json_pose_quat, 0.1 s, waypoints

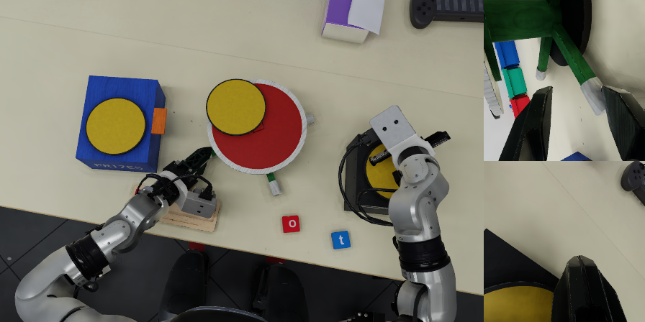R 416 -241 113, 73 5 -68, 52 -69 51, 0. L 324 101 40, 75 -46 -47, -41 24 -88, 39. Camera 134 -1 846, 24 4 -97, 16 -99 0
{"right": {"position": [0.416, -0.241, 0.113], "rotation": [0.139, 0.838, 0.371, 0.376], "gripper": 0.000}, "left": {"position": [0.324, 0.101, 0.040], "rotation": [0.248, -0.420, 0.748, -0.449], "gripper": 0.039}}

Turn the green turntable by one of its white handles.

{"right": {"position": [0.416, -0.242, 0.112], "rotation": [0.140, 0.837, 0.370, 0.378]}, "left": {"position": [0.336, 0.108, 0.041], "rotation": [0.251, -0.421, 0.747, -0.450], "gripper": 0.040}}
